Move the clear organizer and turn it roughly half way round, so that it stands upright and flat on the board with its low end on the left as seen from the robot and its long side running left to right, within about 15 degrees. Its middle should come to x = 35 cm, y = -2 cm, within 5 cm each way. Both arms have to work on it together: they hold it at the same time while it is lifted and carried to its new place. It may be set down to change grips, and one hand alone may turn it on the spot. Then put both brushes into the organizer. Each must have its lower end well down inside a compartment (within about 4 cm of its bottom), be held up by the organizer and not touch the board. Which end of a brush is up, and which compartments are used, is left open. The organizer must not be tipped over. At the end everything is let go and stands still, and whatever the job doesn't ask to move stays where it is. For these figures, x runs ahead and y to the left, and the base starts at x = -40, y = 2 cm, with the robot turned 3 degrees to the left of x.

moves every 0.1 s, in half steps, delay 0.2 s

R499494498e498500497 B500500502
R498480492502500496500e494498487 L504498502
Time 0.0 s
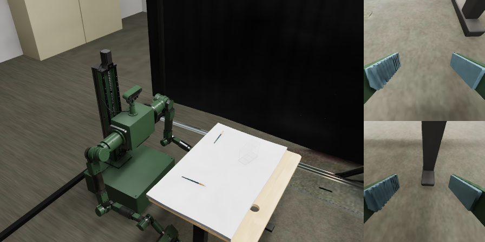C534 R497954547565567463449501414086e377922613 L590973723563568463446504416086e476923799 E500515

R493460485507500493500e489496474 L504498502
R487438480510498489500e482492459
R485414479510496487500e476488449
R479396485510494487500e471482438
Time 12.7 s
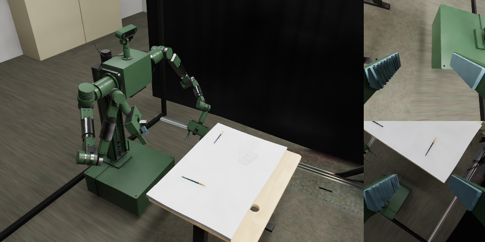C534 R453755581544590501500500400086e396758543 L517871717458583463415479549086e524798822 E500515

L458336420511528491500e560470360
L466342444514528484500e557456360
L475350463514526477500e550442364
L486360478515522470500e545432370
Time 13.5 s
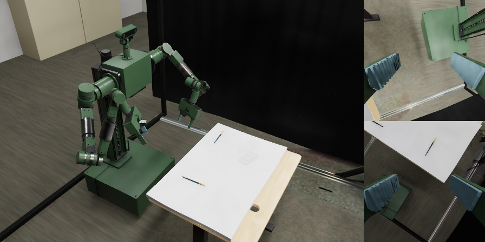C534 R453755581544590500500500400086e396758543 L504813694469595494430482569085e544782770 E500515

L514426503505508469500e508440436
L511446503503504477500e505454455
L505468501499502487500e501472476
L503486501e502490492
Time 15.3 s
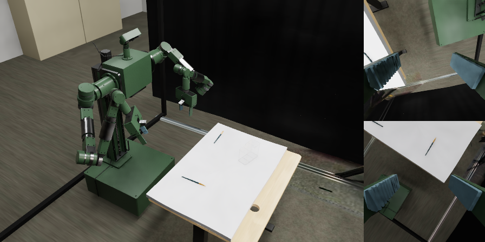C534 R453755581544590500500500400086e396758543 L508790696500600500434500575085e547765750 E500550

B519494500
B519494500
B519494500
B518493500
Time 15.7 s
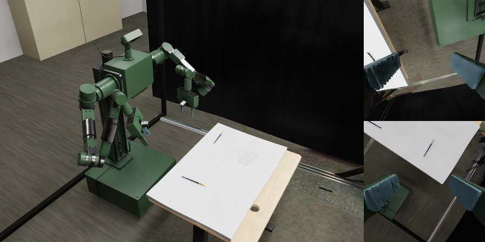C534 R456755577544590500500500400086e399758540 L511790692500600500434500575085e550765747 E500550

B518493500
B518493500
B519494500
B519494500
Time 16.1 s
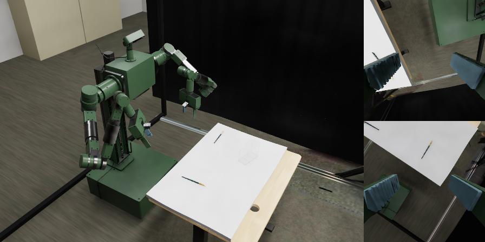C534 R459755574544590500500500400086e402758536 L514790688500600500434500575085e553765743 E500550

B519494500
B519494500
B518493500
B518493500
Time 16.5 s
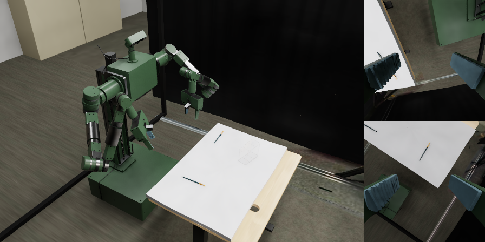C534 R463755570544590500500500400086e405758532 L517790685500600500434500575085e557765739 E500550

B518493500
B518494500
B519494500
B519494500
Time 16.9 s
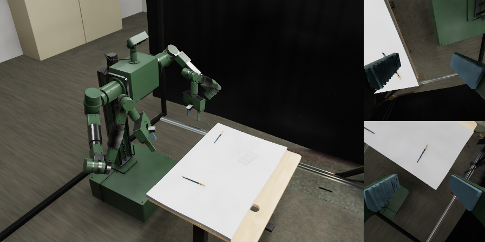C534 R466755566544590500500500400086e409758528 L520790681500600500434500575085e560765735 E500550

B519494500
B519494500
B519494500
B518493500
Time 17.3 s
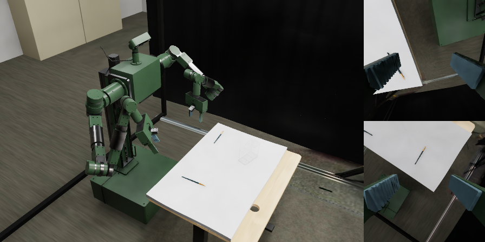C534 R469755563544590500500500400086e412758525 L523790678500600500434500575085e563765732 E500550

B518493500
B518493500
B519494500
B519494500
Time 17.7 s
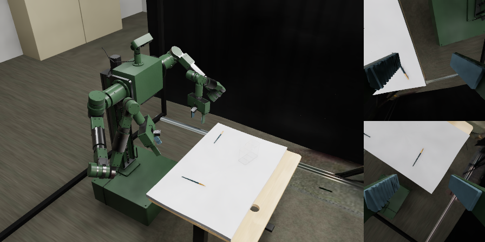C534 R472755558544590500500500400086e415758521 L527790673500600500434500575085e566765728 E500550

B519494500
B519494500
B519493500
B518493500
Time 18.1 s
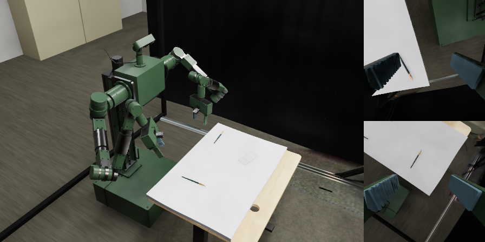C534 R476755555544590500500500400086e418758517 L530790670500600500434500575085e570765724 E500550

B518493500
B518494500
B519494500
B519494500
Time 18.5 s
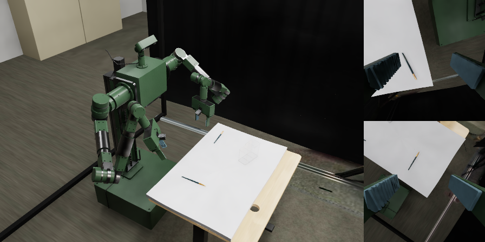C534 R479755551544590500500500400086e422758513 L533790666500600500434500575085e573765720 E500550

B519494500
B519493500
B518493500
B514495500
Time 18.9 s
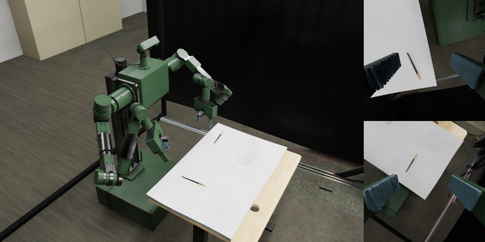C534 R482755548544590500500500400086e425758510 L536790662500600500434500575085e576765717 E500550

B509497500
hold
hold
hold
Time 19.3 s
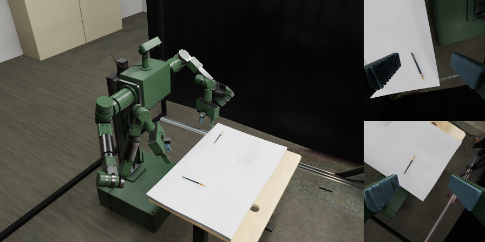C534 R485755544544590500500500400086e427758507 L539790659500600500434500575085e579765714 E500550

hold
R509502504502498499500 L509500492
R520506509502496499500 L519500486
R523508511502496499500 L523500484
R523508511502496499500 L523500484e512478504
R523506511502494499500e498494497 L523500484e512480504
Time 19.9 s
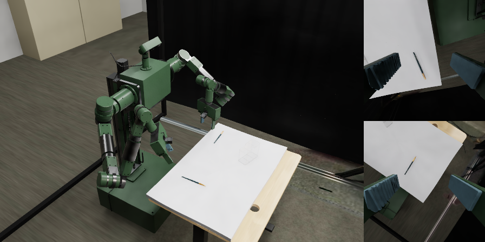C534 R487755545544590501502501400086e428759507 L541790658500600501434499575085e579765713 E500550

R523506511502494499500e494492494 L524500485
R522506510502496499500 L521500485
R523506511502494499500 L523500484
R523506511502494499500 L523500484
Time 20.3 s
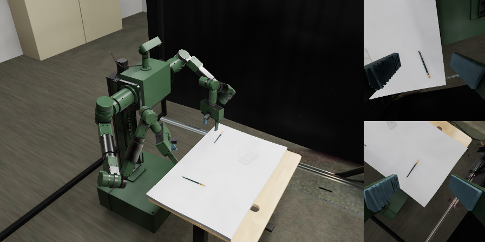C534 R492757548545589505506502400086e429759507 L546790654500600500434499575086e581762714 E500550

R523506511503494498500 L523500484
R522508510503494498500 L523500484
R523508511502494499500 L523498484
R523508511502494499500 L523498484
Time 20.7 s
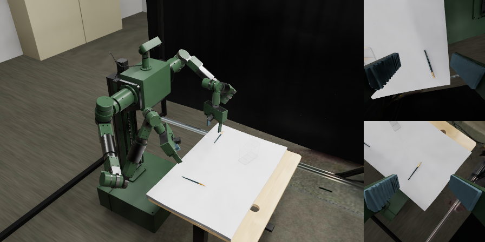C534 R497758550546589508510504401086e431760508 L551791650500600500434499575086e581760714 E500550

R523506511503494498500 L523500484e494504490
R523506511503494498500 L523500484e491506489
R525508510503492498500 L521500485
R523508511503492498500 L523500484
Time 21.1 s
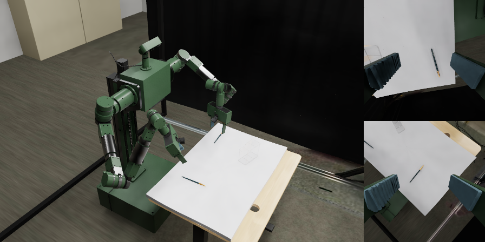C534 R502760552546588512515505401086e432762510 L556790647500600500434500575086e582759714 E500550

R523506511503494498500 L523500484
R523506511502492496500 L523500484
R523508511502492496500e515520517 L521500485
R523508511503494498500e519522519 L523500484e492502486
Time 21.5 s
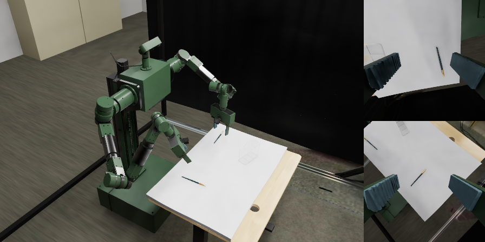C534 R507761554547587516521507402086e434764511 L561791644500600501434499575086e581759713 E500550

R524508513503492498500 L523498484e491504485
R523506511502492496500 L521500485
R523506511502492496500 L521500485
R523508511503492498500 L523500484
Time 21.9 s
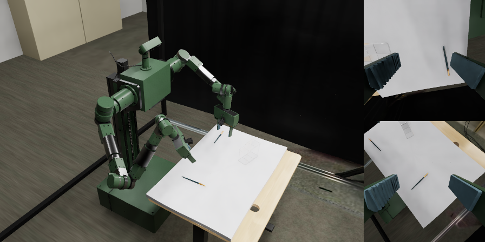C534 R512763557548585521527508404086e437768514 L566791640499600500434500575086e580759711 E500550

R523508511503492498500e518520522 L523500484
R523506511504492495500e519524523 L523500484
R523508514504492495500 L523500484e490500483
R524508513503492498500 L523498484e489502481
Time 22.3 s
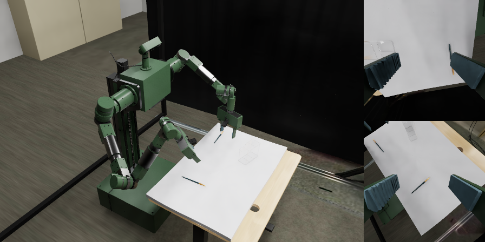C534 R517765559549583526533510406086e439770517 L570792637499600501434499575086e580757709 E500550

R523506511503492498500 L520500483
R523506511504492495500 L523500484
R523508511504492495500e515522524 L523500484
R523508511502492496500e519522528 L523500484
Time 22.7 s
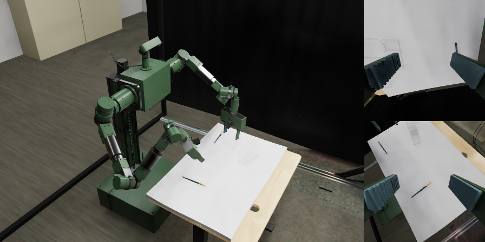C534 R522766561549581531539511409086e441773520 L575792634499600501434499575086e579756707 E500550

R523508514502492496500 L523498484e489496481
R524506513504492495500 L520498483e487498480
R523506511504492495500 L520500483
R523506511504492495500 L523502484
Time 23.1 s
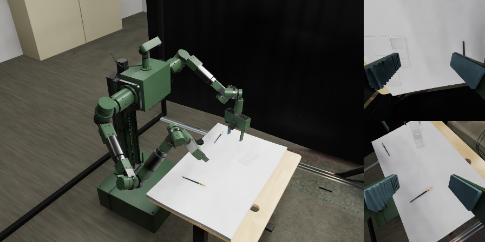C534 R527768564550579535545511411086e444777524 L580792630500600500434500575086e578755704 E500550

R523508511504492495500e519518528 L523500484
R523508511502492496500e522520531 L523498484e489492478
R523508514502492496500 L523498484e486494478
R524506513504492495500 L520500483
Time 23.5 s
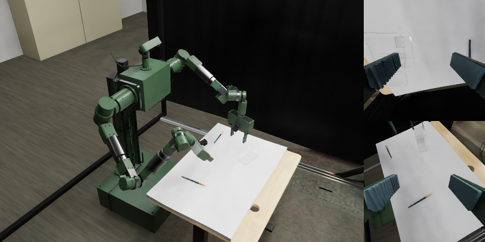C534 R532770566551576540551512415086e446780527 L585792626499600500434499575086e577753702 E500550

R523506511504492495500 L520500483
R513504506502494496500 L513498490
R511504507501496497500e513510520 L511498491
R515504509502496496500e516512526 L514500489502500499500e489494481
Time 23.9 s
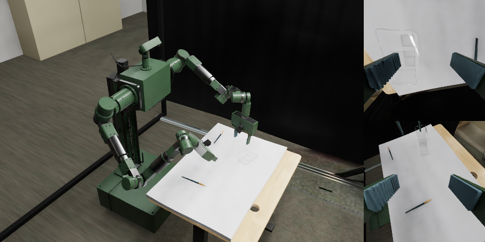C534 R537771568551574545556511418086e448782531 L589792623499600500434499575086e576751698 E500550

R515504509503496498500 L514500489e486496481
R513504506502496499500 L510500489
R513504506501494497500 L512498493
R513502506502496496500 L512498493
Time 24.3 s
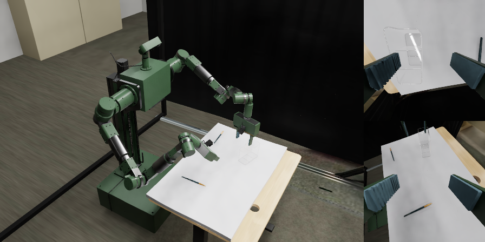C534 R540772570551572548559512420086e450784534 L592793621500600501434499575086e574750696 E500550

R510502505503498498500e510508517 L511500491
R509502506501496497500e511508519 L509498492
R509502506 L507498493e487502487
R509502504502498499500 L509498495e486504485
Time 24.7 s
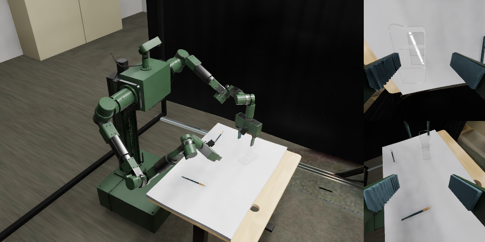C534 R542772571551570550561511422086e451784536 L594793620500600501434499575086e574748694 E500550

R508502502 L506500494
R507500503501498497500 L506500494
R508500505 L504500495
R504500502e509504515 L505498497
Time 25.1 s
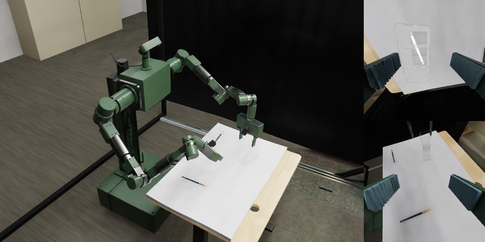C534 R544773571551570551562511423086e452785537 L596793618500600501434499575086e572748692 E500550

R504502502502498499500e510506517 L505500497
R505502504 L507500496
R507502503502498499500 L507498496e490500487
R507500503 L507498496e488500488
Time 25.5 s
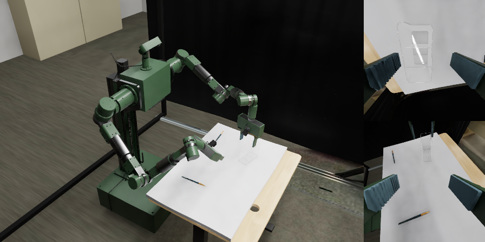C534 R545773572551569552564511424086e454786540 L597793618500600501434499575086e572747691 E500550

R508500505501498497500 L503498493
R508502505 L506500494
R507502503502496499500 L507500496
R504500502e510500513 L503498498
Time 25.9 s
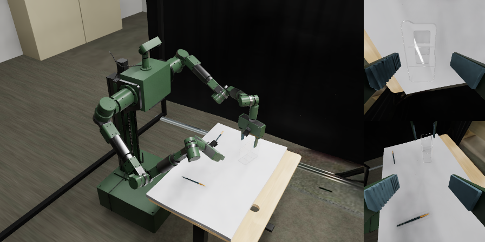C534 R546774573551568553565510425086e454786541 L598793617500600501434499575086e570746690 E500550

Re507502512
hold
hold
hold
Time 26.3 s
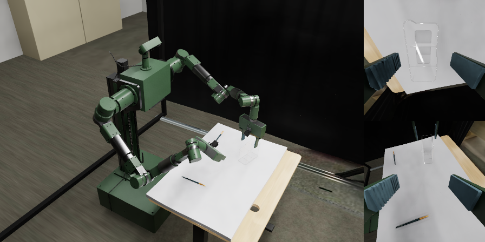C534 R547774573551567555566511426086e455787542 L599793616500600501434499575086e570745689 E500550

R509506504 L502508499
R519510507 L502518496
R521512508501498497500 L501522497
R521512511 L500524500
R521514511501496497500 L500524500
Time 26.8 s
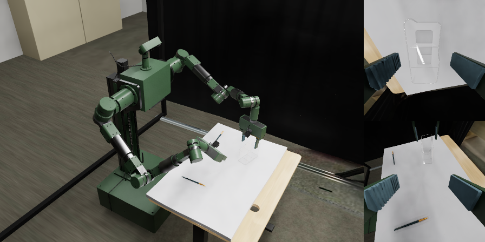C534 R549775574551567555567510426086e456787543 L599795616500600501433499575086e570746689 E500550

R521514511 L500522500
R520512509503496498500 L500522500
R521512511502496496500 L500524500
R521514511501496497500e512506523 L500524500
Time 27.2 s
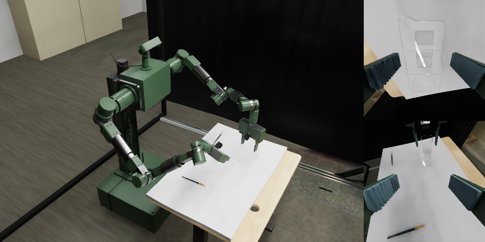C534 R554778576551565556569509428086e457787545 L599799615500600500434499575086e569749689 E500550

R519514512501496497500e512504523 L501524502
R520512514502496496500 L499524503
R521512511502496496500 L498524501
R521512511502496496500 L500512500500500500462
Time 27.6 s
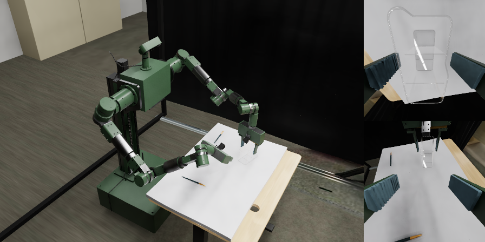C534 R558781578550563559571508430086e459788549 L599805615500600500434499575086e569751690 E500550

R521512511502496496500 L500502500500500500462
R520514514502494496500 L500500500500500500478
R520512514502494496500 L500500500500500500487
R519512512502496496500 L500496500500500500487
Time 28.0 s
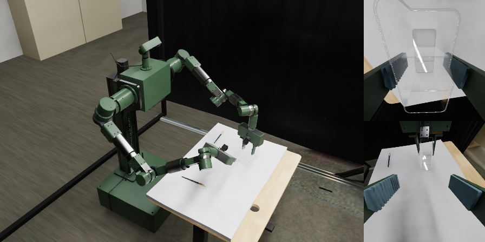C534 R562784579551562560573507432086e460789550 L598807615500600500434499575061e568753690 E500550

R519512512502496496500 L500492500500500500487
R519512512502496496500 L500494500500480500490
R520512514502496496500 L500498500500458500490
R520514514502496496500e514500522 L500500500500430500490
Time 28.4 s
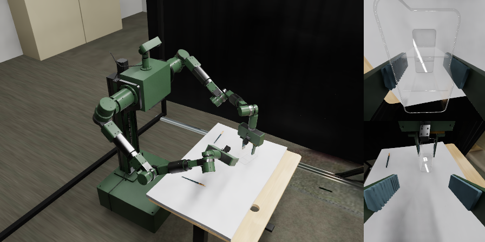C534 R566787582550559564576506435086e462789553 L599807615500600500431500573061e568753690 E500550

R520514514502496496500e514500522 L500500500500408500490
R520512514502496496500 L499500498500404500490
R518512515502496496500 L499500498500404500490
R518512515502496496500 L497500499500404500490
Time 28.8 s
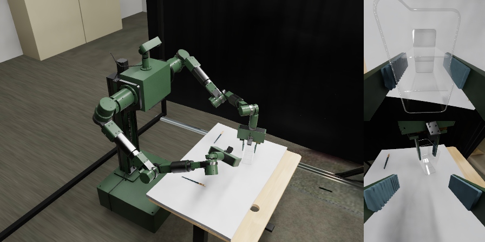C534 R571790585550556566578504438086e464789556 L599806615500600500403500524061e566754689 E500550

R518512515502496496500 L498500501500404500490
R518512515502496496500 L500500500500404500490
R518512515502496496500 L499500498500404500490
R518512515 L499498498500404500490e495502496
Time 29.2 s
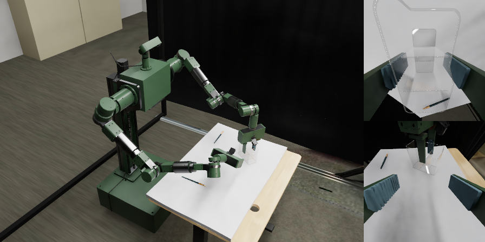C534 R575794588549554569580503440086e466789559 L600806616500600500413500451061e563756686 E500550

R518512515501496497500 L499498498500406500490e498502501
R510506508 L500500500500446500490
R510504508 L500500500499452498490
R512508512502498499500 L500500500499430498490
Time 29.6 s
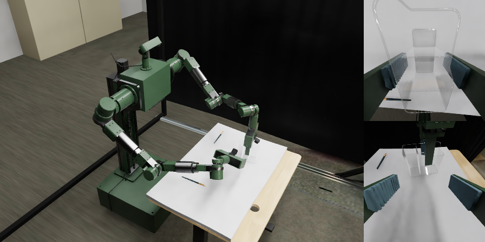C534 R578797590548552570582502442086e468787561 L599806615499600501462500407061e561757684 E500550

R511508510 L498500501500442500490
R510506508 L498500501500448500490e504496502
R509506511501500497500e507500519 L500498500500442500490e507494503
R509506511e507500519 L500498500500446500490
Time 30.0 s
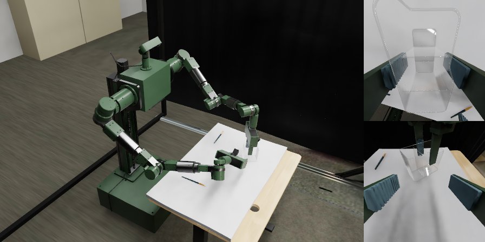C534 R580798592548551571582502443086e469787562 L599807616500600501506501400061e559758684 E500550

R506506510 L500498500500460500490
R507504507 L500500500500464500490
R507504507 L500500500500460500490
R507504507 L499500498500462500490e508496505
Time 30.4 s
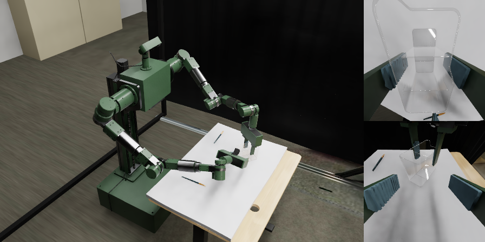C534 R582799594549550572582501443086e470787564 L599806616500600500541500409061e559758684 E500550

R504504507 L499500498500466500490e511494507
R504504507 L501498502500470500490
R503502505 L501498502500478500490
R503502505 L500500500500484500490
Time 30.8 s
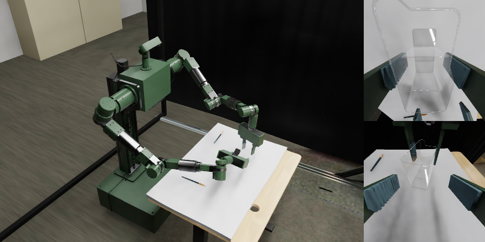C534 R583800595549550572582501443086e471787565 L598807616499600501562501422061e559758684 E500550

R503504505 L500500500500486500490
R504504507 L500498500500486500490e511494507
R506502506 L500498500500486500490e512494509
R506502506 L503500501500486500490
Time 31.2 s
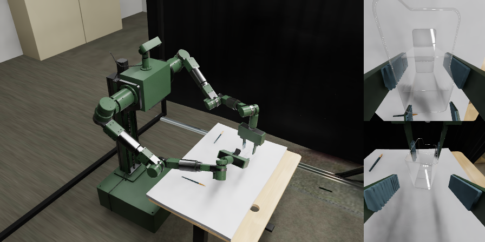C534 R584801596549550572582501443086e471787566 L599807616500600501574501433061e559758684 E500550

R503502505 L500500500500484500490
R503504505 L500498500500486500490
R502502503e506496513 L500502500500494500490
Re505498511 L500504500e511498510
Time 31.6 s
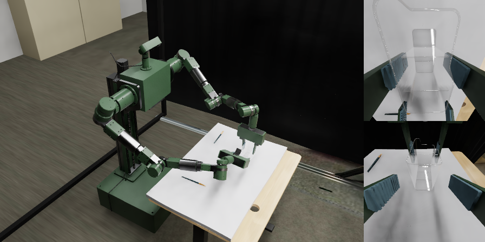C534 R585801597549550572582501443086e472786567 L599807616499600501581501441061e560757684 E500550

Le512496509
hold
hold
hold
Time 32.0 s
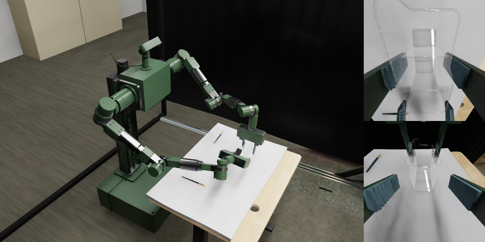C534 R585801597549550571582501443086e472786568 L599807616500600501582501442061e561757685 E500550

R504506510
R506512517
R508514521500498500500
R510514520
R513514520
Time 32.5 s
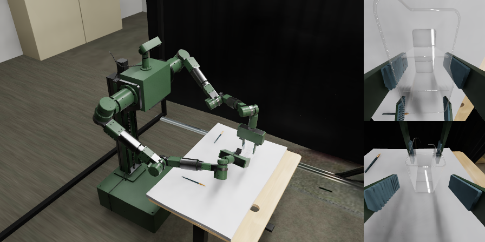C534 R586803600549550572582501443086e472786569 L599807616500600501582501442061e561757685 E500550

R514512519
R514510519 Le512494509
R513512520 Le513492510
R513512520
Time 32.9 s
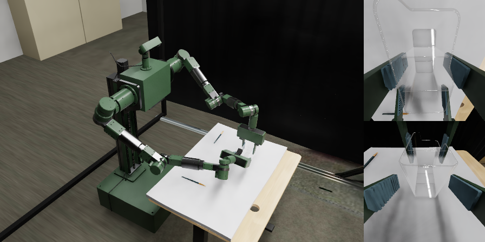C534 R589806604548550572583501444086e474786572 L599807616500600501582501442061e561757685 E500550

R512512519
R507506512500500500462
R502500503500500500463
R500498500500500500478
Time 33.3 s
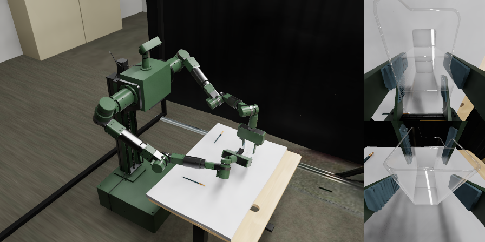C534 R591809608548550572583501444079e475785574 L599807616500600501582501442061e563756686 E500550

R498498501500498500488
R500500500500498500488
R500500500500500500488
R496486500 L497488499
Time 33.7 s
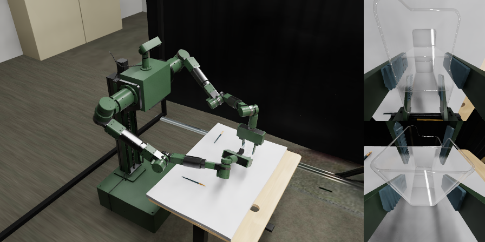C534 R592809607549550571582501443061e476784574 L598807616499600501581501442061e563756686 E500550

R493478500 L494478499
R489476497 L489476497
R485478498 L485476498
R482480497 L480480498
